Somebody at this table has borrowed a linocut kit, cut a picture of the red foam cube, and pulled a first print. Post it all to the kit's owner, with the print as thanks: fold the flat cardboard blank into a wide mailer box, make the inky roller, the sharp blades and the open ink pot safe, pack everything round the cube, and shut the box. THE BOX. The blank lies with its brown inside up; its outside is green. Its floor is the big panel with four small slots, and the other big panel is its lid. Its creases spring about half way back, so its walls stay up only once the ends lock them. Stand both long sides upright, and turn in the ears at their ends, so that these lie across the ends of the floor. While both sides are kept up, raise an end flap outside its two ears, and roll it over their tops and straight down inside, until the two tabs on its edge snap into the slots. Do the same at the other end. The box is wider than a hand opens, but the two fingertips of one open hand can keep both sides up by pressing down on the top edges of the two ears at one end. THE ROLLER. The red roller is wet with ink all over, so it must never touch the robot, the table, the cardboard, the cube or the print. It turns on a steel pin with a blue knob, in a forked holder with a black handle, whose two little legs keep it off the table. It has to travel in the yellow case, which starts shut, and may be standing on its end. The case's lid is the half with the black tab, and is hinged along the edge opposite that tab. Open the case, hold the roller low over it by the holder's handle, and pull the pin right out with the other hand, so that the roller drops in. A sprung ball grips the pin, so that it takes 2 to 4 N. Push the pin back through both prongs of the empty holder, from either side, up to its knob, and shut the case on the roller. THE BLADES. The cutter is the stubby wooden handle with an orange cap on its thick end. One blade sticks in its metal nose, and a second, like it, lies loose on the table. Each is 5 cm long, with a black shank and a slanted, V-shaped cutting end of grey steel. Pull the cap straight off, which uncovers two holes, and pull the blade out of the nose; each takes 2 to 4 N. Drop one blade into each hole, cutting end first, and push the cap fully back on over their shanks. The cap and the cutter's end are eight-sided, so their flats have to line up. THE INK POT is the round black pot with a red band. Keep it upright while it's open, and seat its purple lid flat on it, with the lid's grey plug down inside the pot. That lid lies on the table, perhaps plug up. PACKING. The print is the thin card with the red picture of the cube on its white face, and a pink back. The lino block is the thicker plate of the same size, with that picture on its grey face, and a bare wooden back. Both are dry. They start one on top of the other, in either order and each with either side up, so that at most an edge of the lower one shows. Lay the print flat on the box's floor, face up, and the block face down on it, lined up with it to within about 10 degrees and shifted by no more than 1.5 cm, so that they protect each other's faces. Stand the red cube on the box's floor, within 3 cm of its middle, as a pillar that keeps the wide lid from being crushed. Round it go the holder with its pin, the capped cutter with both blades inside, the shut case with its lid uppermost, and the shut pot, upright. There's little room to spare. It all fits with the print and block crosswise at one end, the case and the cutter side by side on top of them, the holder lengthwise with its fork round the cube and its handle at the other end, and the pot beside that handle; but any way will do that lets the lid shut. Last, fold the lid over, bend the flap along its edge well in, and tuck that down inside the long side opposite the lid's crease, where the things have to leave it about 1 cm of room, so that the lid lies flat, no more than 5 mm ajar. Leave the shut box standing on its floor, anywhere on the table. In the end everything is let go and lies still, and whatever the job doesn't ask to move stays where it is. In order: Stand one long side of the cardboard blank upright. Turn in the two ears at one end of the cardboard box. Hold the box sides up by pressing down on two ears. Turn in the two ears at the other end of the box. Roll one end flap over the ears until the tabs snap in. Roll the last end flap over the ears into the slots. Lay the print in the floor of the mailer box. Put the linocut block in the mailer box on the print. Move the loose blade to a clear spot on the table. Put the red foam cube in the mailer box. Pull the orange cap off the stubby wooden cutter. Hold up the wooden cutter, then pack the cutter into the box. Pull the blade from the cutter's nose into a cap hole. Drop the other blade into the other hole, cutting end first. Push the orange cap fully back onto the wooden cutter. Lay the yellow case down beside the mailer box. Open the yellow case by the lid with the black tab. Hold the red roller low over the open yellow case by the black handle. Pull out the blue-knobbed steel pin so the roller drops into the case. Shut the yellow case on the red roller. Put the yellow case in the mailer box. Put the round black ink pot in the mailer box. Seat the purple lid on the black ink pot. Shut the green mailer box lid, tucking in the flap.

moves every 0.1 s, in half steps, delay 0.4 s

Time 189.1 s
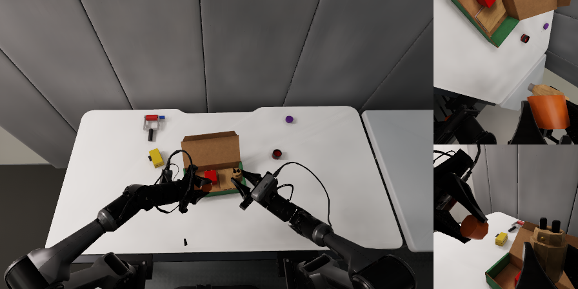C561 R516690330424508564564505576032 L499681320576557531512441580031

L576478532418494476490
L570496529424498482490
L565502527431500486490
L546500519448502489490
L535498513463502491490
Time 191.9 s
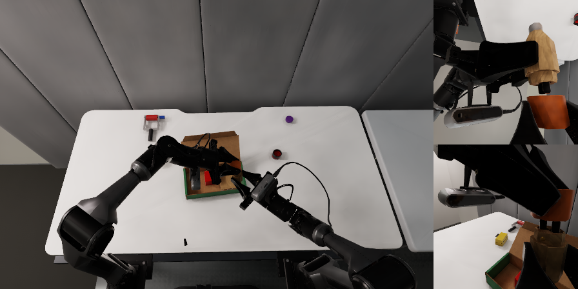C561 R516690330424508564564505576032 L519677331588547497493519598031

L503502497
L503500497
L503500497
L503500497
L501500496
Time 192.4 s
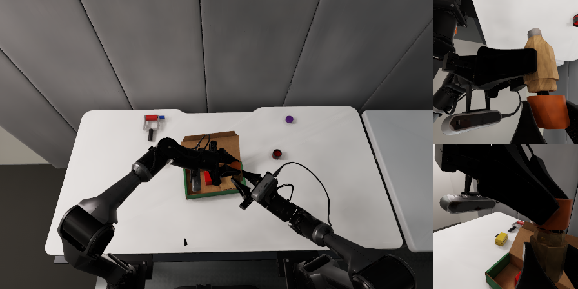C561 R516690330424508564564505576032 L519678331589546498493519598031

L501500496
L501498496
L503498497
hold
hold
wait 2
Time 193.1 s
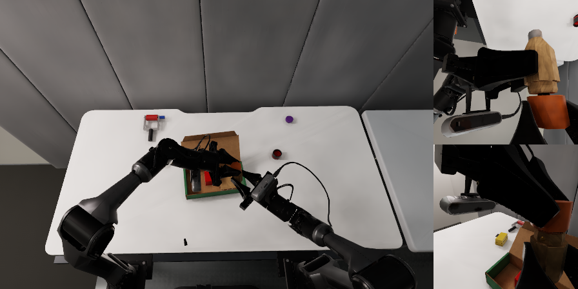C561 R516690330424508564564505576032 L520678331589546498493519598031

L500498500500502500490
hold
L501502499
L503508500499502499490
L503514500
L501518499
L501520499
L500518500
R497482503504500504490 L497528497497502506490
R497466506508500509490 L496538493494502508490
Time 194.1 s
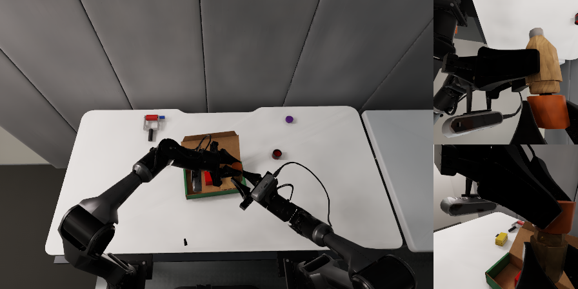C561 R516690330424508564564505576032 L520678330589545497494519598032

R496456507510500510490 L496544493493504510490
R496448507514500512490 L496550490494504511490
R496448507514498512490 L496548490494504511490
R497454506513498510490 L496544490493504510490
R496462504510498510490 L496536493494504508490
